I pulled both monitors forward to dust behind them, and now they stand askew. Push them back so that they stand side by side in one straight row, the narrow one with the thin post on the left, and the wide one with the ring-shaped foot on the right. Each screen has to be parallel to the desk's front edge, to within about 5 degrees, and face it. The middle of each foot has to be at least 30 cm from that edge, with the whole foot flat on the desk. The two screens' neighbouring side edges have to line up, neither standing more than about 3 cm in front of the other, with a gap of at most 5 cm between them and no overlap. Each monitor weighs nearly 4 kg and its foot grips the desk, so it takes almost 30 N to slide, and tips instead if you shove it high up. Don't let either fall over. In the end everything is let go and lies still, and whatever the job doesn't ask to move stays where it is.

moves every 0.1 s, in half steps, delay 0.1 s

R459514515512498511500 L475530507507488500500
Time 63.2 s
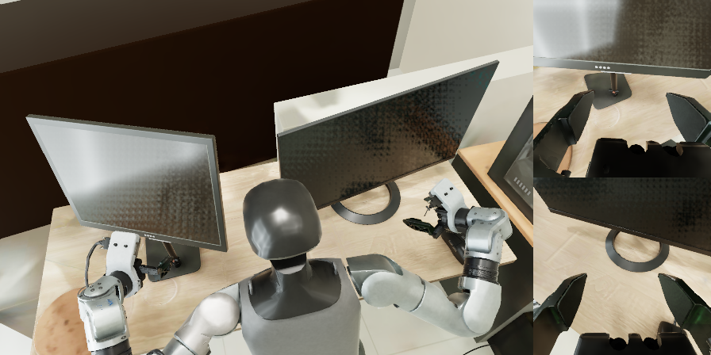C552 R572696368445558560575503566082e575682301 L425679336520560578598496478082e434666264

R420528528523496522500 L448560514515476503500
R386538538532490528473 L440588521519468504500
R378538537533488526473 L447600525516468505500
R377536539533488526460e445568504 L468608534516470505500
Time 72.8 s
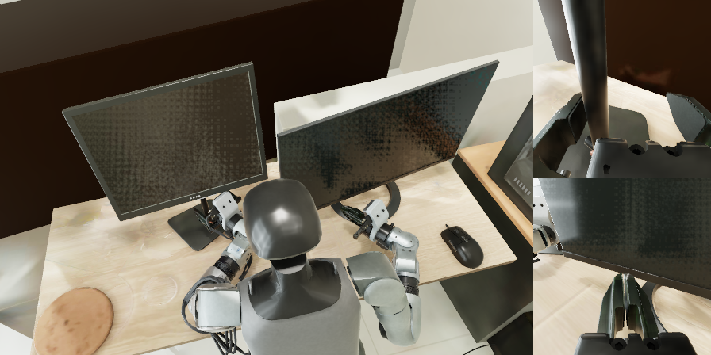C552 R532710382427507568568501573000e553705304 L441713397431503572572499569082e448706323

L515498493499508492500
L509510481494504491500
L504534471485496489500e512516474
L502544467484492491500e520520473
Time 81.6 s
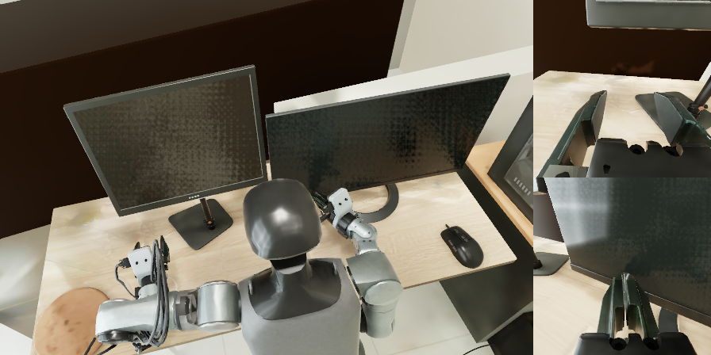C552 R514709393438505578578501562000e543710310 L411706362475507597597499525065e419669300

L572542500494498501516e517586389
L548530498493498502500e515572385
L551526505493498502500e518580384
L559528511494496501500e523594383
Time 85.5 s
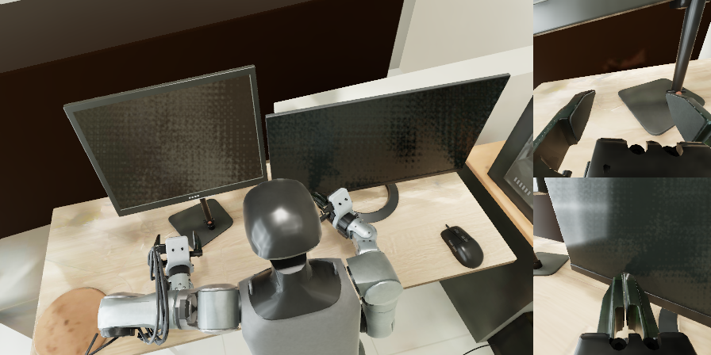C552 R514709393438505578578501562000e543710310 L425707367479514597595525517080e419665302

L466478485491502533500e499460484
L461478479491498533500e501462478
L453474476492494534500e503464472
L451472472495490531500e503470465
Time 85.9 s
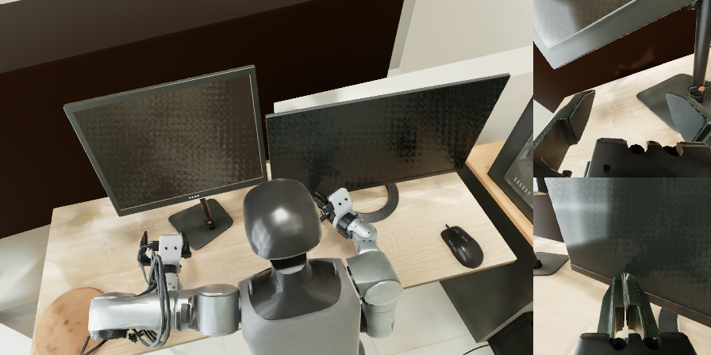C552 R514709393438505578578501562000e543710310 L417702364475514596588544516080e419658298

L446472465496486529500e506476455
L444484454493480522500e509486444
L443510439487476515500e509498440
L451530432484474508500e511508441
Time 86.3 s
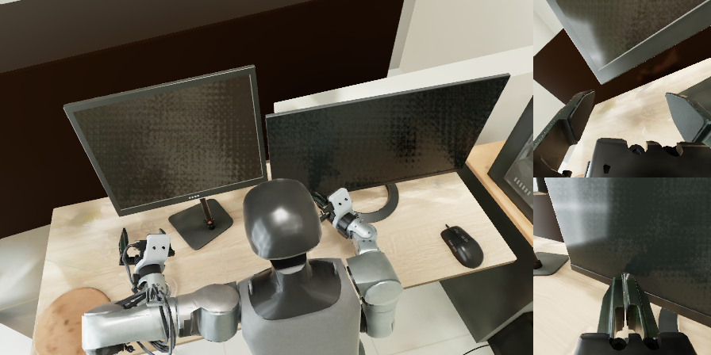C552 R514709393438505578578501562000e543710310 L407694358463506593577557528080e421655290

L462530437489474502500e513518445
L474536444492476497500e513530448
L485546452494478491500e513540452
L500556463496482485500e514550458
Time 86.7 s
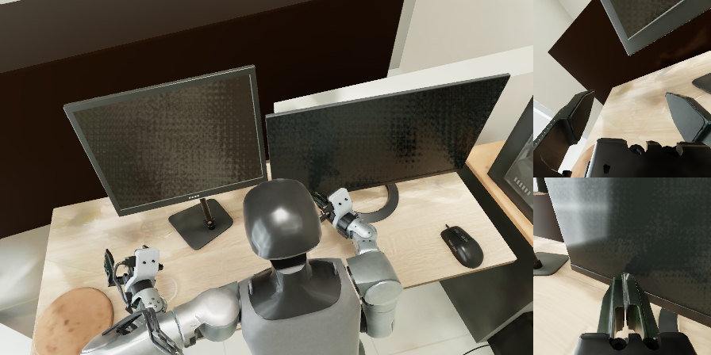C552 R514709393438505578578501562000e543710310 L400696348447506585572556541080e423660279

L516564472498486479500e515556466
L531570485499490474500e516562475
L549568501500496470500e515564483
L561566515502502470500e515566493
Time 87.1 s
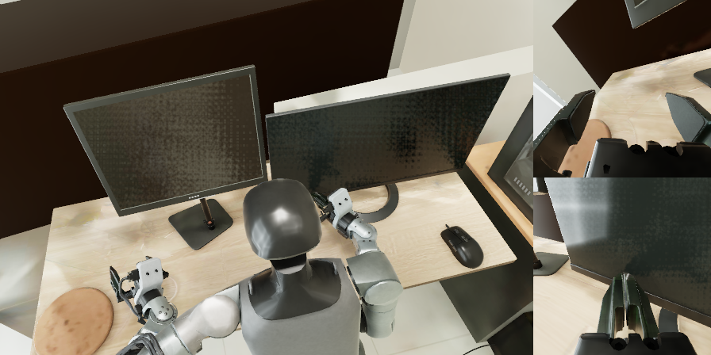C552 R514709393438505578578501562000e543710310 L403706345440511580575542551080e426672274

L573562526502508470500e516566502
L580554536504512471500e515564511
L586544541504516471500e514560515
L590532546504518474500e515554521
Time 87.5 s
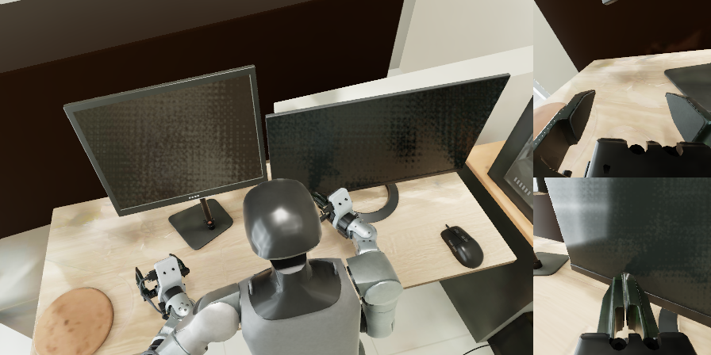C552 R514709393438505578578501562000e543710310 L416715352446517583584522550080e429685275

L591522545505520476500e513548522
L590514543507522480500e511542525
L582506537507522483500e509536524
L572502533505520486500e508528523
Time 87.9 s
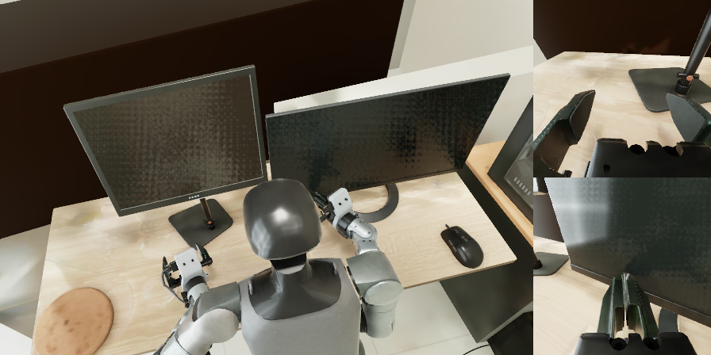C552 R514709393438505578578501562000e543710310 L430717361457519588590506542080e432694279

L560498527504516491500e506522519
L547496520504514495500e504514515
L530498510501510498500e501506508
L516498502500506500500e499500502
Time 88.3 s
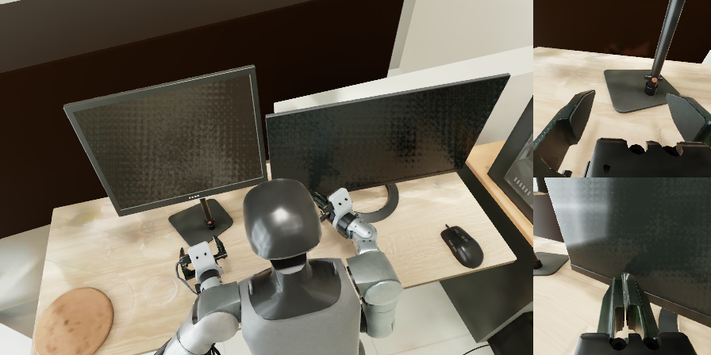C552 R514709393438505578578501562000e543710310 L439717365465519592593499536080e434698282

L507496500
L503496500
L503496500
L503496500
L503496500
hold
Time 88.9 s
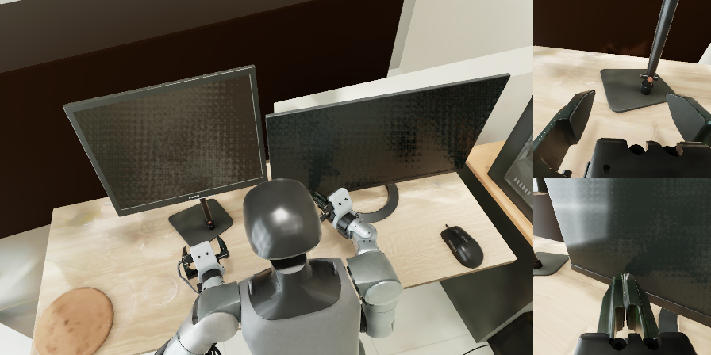C552 R514709393438505578578501562000e543710310 L440717365466519592594499535080e434698282

hold
hold
hold
hold
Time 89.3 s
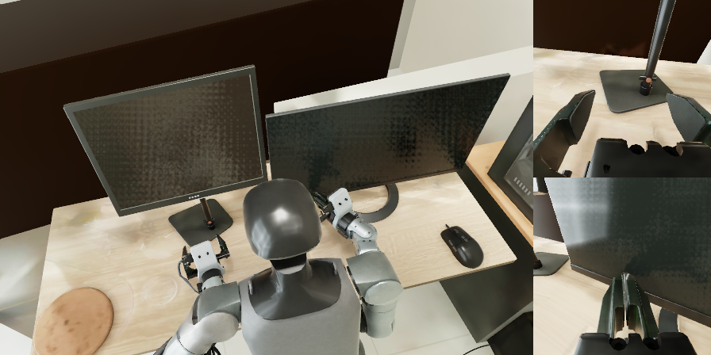C552 R514709393438505578578501562000e543710310 L440717365466518592594500534080e434699284

L500510527
L501520556
L501528563
L493536560493500500500
L486532567494500501500
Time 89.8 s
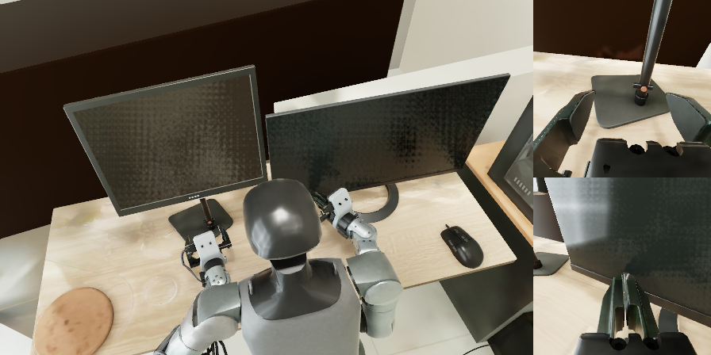C552 R514709393438505578578501562000e543710310 L440719375467517593594500533080e435703291

L484526563
L479522539
L473514520
L457488508504490505500
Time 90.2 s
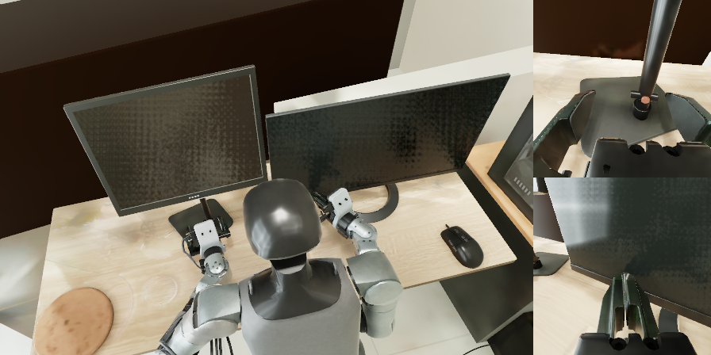C552 R514709393438505578578501562000e543710310 L438723383468519593594501533080e436705297

L443464503512484511500
L435450497517478515500
L429442495518474516500
L426444496518474513500
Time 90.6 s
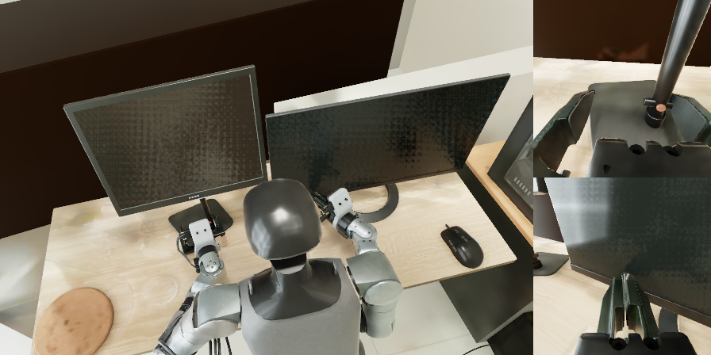C552 R514709393438505578578501562000e543710310 L434721383466516593594505534082e435704297

L422446495519474511500
L412444495520474510500
L402442495520472510500
L405442495521470508500
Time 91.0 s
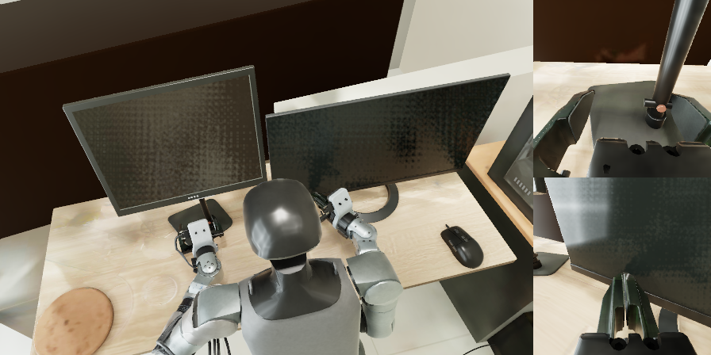C552 R514709393438505578578501562000e543710310 L433721384469516594595506530082e434704297

L412440495521468508500
L446458503516474502500
L476474512510482497500
L487480515508484496500
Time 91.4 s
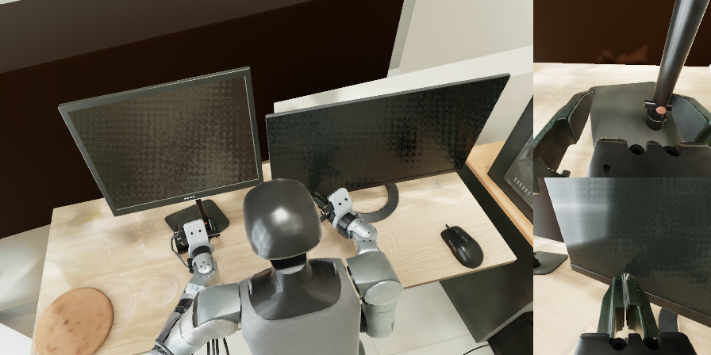C552 R514709393438505578578500562000e543710310 L431720384467515593594505533082e434703297

L505500506500492493500
L523516499496500492500
L537524497493506490500
L536522499493508490500
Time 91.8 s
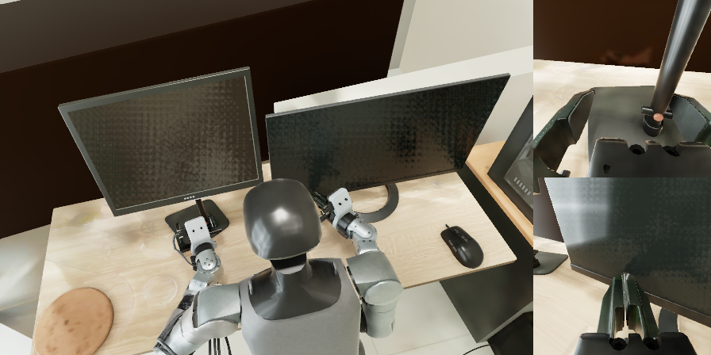C552 R514709393438505578578500562000e543710310 L434721384465517592594503535082e435704298

L526486482498504493500
L520456463
L514456471
L506470492
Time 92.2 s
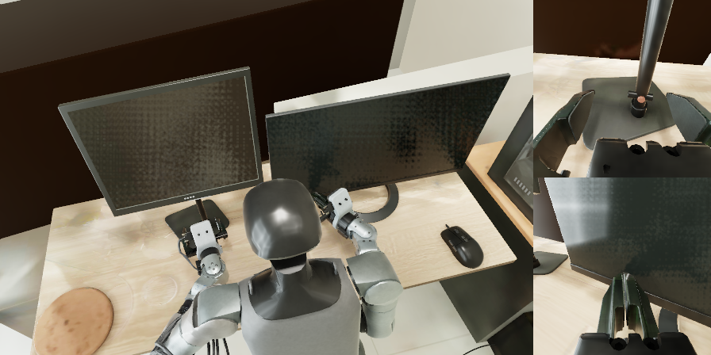C552 R514709393438505578578500562000e543710310 L438718379468519593595501533082e434703295

L499490504
L496494502
L496496502
L496496502
L496496502
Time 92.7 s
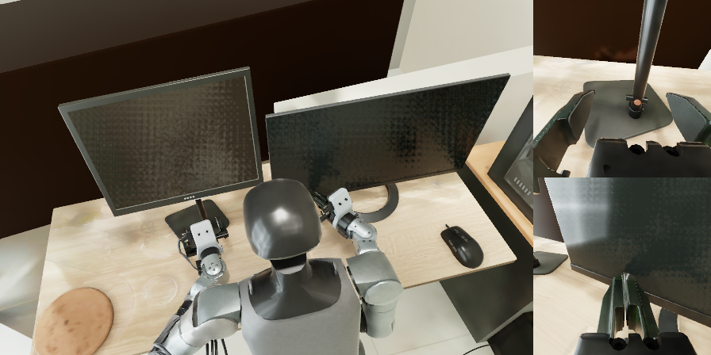C552 R514709393438505578578500562000e543710310 L438717379468519593594501533082e433702295

L498498503
hold
hold
hold
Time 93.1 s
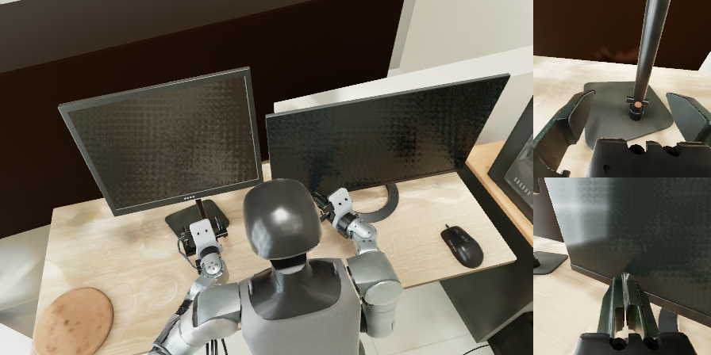C552 R514709393438505578578500562000e543709310 L438717380467519593594500533082e433702295

hold
R508504493498486499500
R515506489497474498500
R518498499500482500500
R513488512502496504500
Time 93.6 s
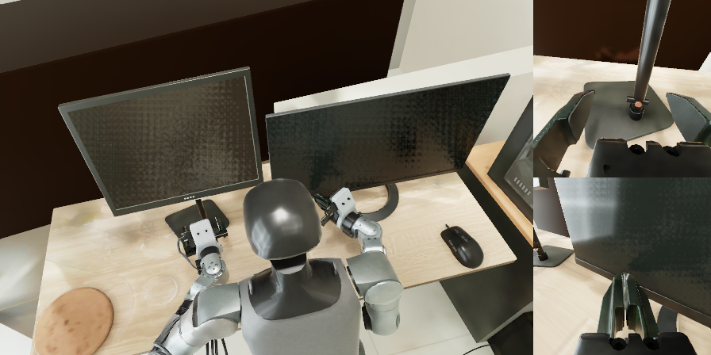C552 R516710392430508571572499570000e546709312 L438717380467519593594500533082e433702295

R506488519502506504500
R501494518500510503500
R500500520499512502500
R497500520500514500500
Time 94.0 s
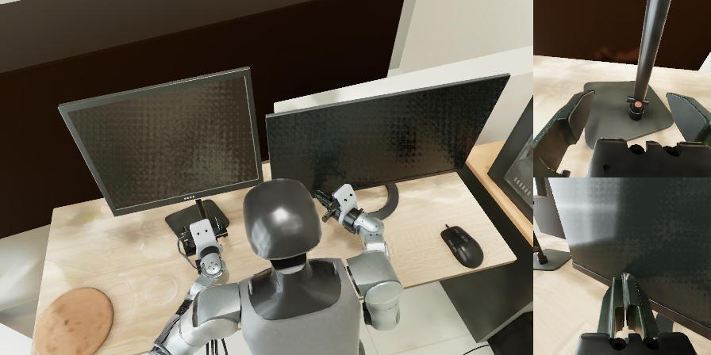C552 R515708394432505573573500568000e546709314 L438717380467519593594500533082e433702295

R498500526501516498500
R500498527501516498500
R500498527501516498500
R502498528500516500500
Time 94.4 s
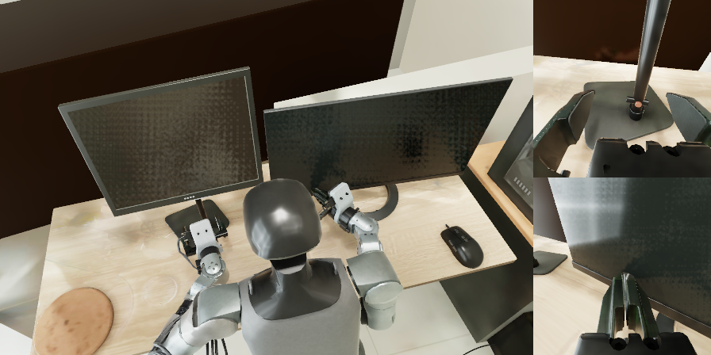C552 R514708397437506577577500564000e543710314 L438717380467519593594500533082e433702295

R502498528500516500500
R502496528501516498500
R503498530501516498500
R503496530501516498500
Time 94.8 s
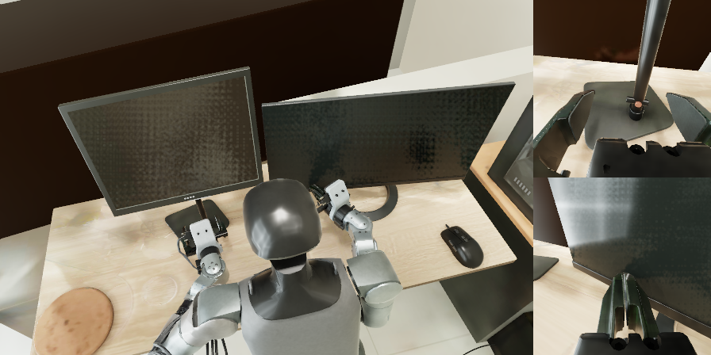C552 R513708400442506581581501558000e541710316 L438717380467519593594500533082e433702295

R504498528503516500500
R506498526501516498500
R506498526501516498500
R506498529501516498500
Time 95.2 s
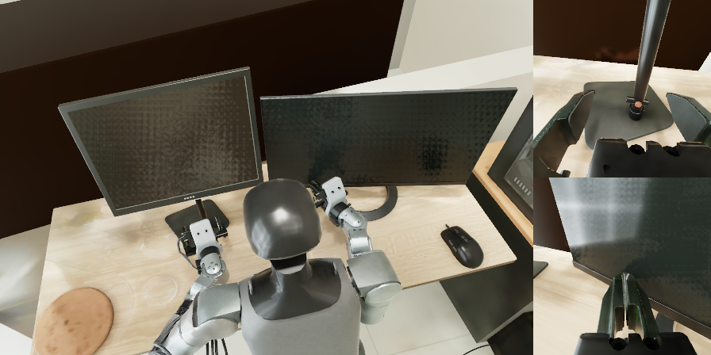C552 R513708404447506584585500553000e539710318 L438717380467519593594500533082e433702295

R506498522501514498500
R507496515501510498500
R500502493498502499500
R494508478496498499500
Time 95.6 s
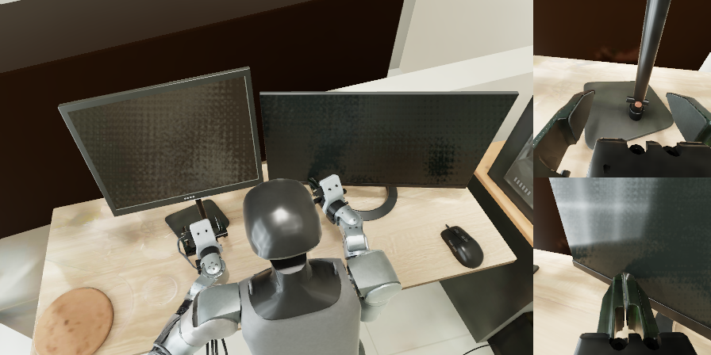C552 R513709405451506587587500549000e538710318 L438717380467519593594500533082e433702295

R491484459
R483452448
R518456461502500501500
R553480479502504501500
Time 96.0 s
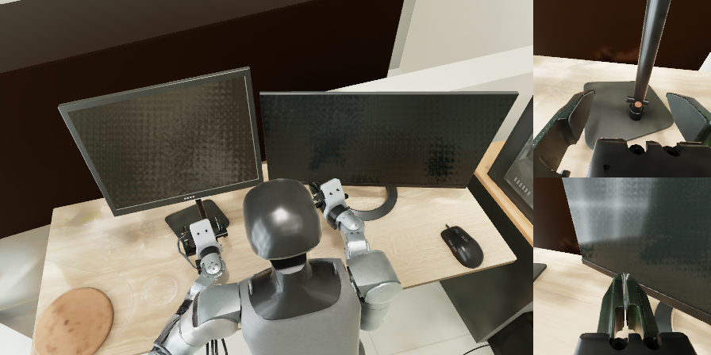C552 R513704398450508586587501550000e539710313 L438717380467519593594500533082e433702295

R579500491500508500500
R559500494502506501500
R561502495502506501500
R569504494500506503500
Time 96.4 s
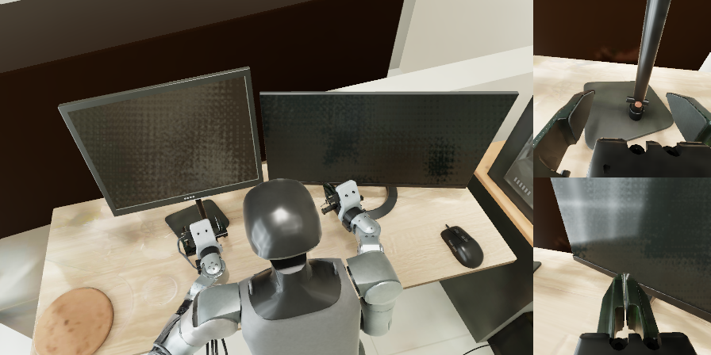C552 R524705397454508588589500546000e542710311 L438717380467519593594500533082e433702295

R585506493500508500500
R564504494500506503500
R565504496502506501500
R574506494500506503500
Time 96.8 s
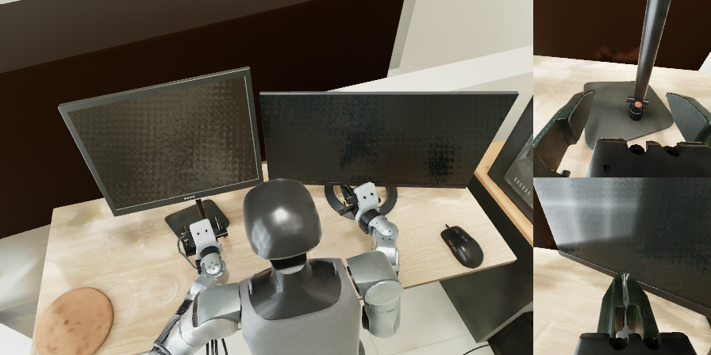C552 R536706396457507590590501543000e546709309 L438717380467519593594500533082e433702295

R590506492500510500500
R568504492499508502500
R568504492500508500500
R576506491502508501500
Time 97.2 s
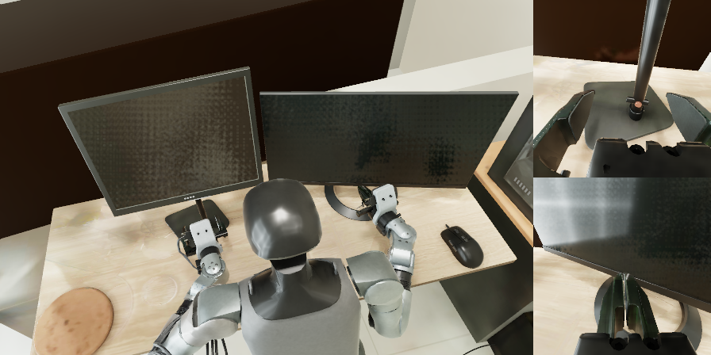C552 R547707395460508591592501540000e550707309 L438717380467519593594500533082e433702295

R591508490500510500500
R570504492502508501500
R572502493502508501500
R578504492502508501500
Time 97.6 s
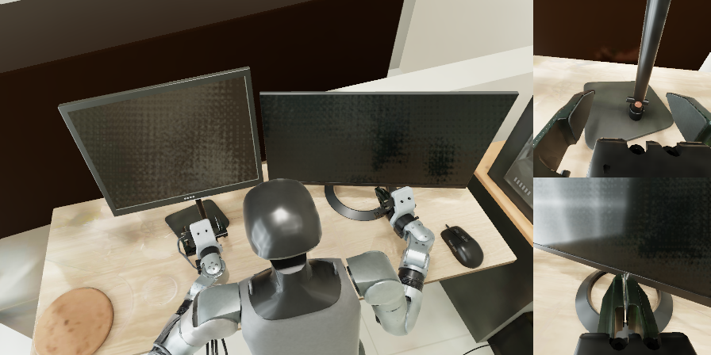C552 R559708394463508593593501537000e554706310 L438717380467519593594500533082e433702295

R590502492500510500500
R570500492502508501500
R562498493502508501500
R555498493502508501500
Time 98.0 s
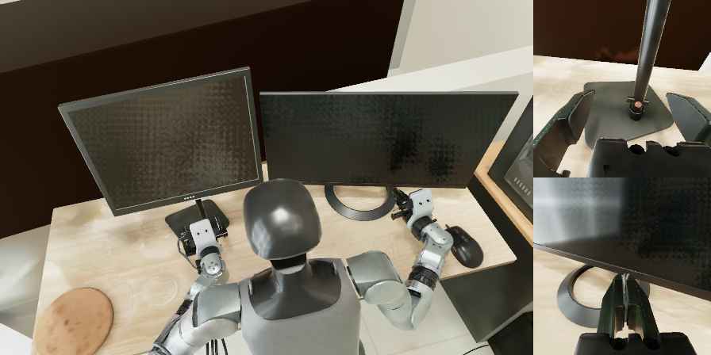C552 R570710393466508594594501534000e558704312 L438717380467519593594500533082e433702295

R554496495503508500500
R546496494503506500500
R538496496
R531494495
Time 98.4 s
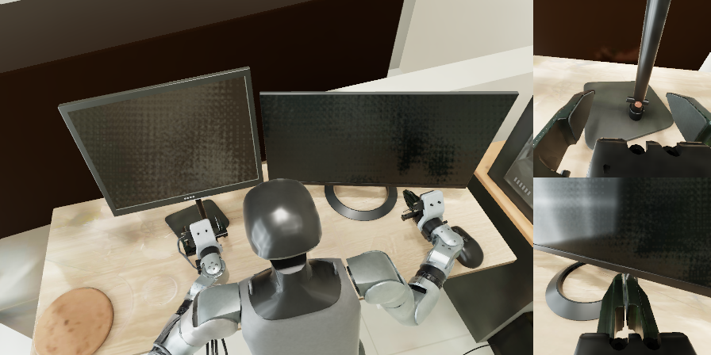C552 R577711393468509594595501532000e560703314 L438717380467519593594500533082e433702295

R527494497
R525492496
R527492497503504500500
R525492496503506500500
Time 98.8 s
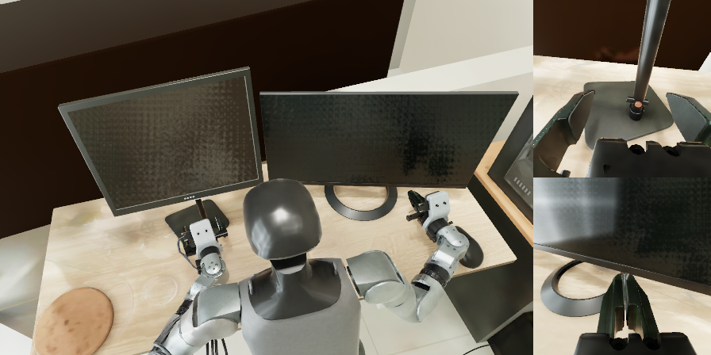C552 R579711392469509595595501531000e561702315 L438717380467519593594500533082e433702295

R527492497503506500500
R522492497
R518492499
R514490498
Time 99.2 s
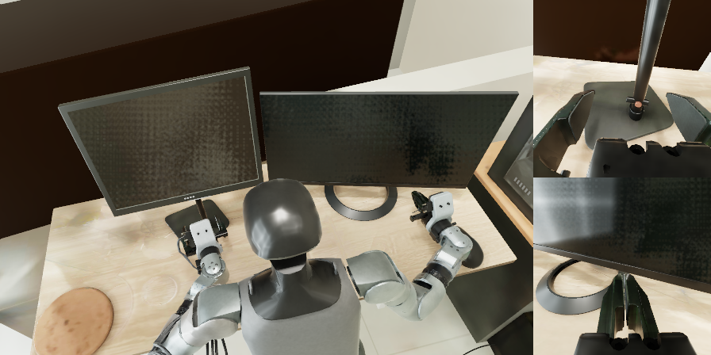C552 R582711392470509595595502530000e562701315 L438717380467519593594500533082e433702295

R511488498
R511490498
R511490498
R508494499
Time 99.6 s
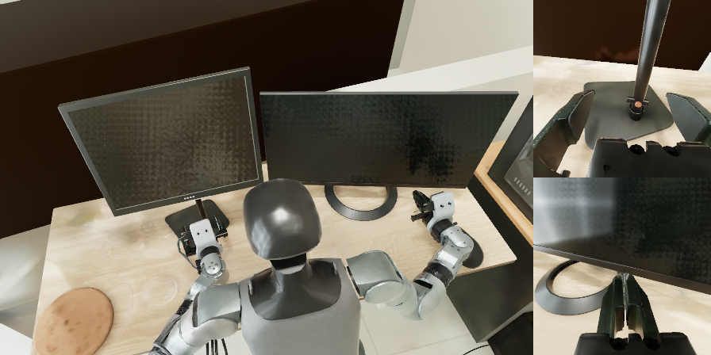C552 R582710392471508595596501529000e562701316 L438717380467519593594500533082e433702295

R504496498
hold
hold
hold
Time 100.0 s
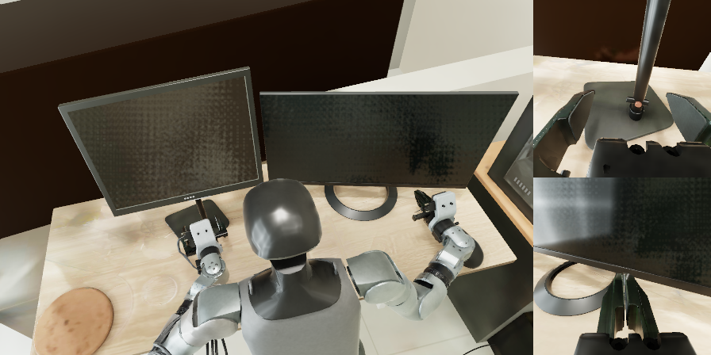C552 R583710392471507595596501529000e562701316 L438717380467519593594500533082e433702295

hold
R495500511
R488500526
R489496532502500501500
R493494530501500498500
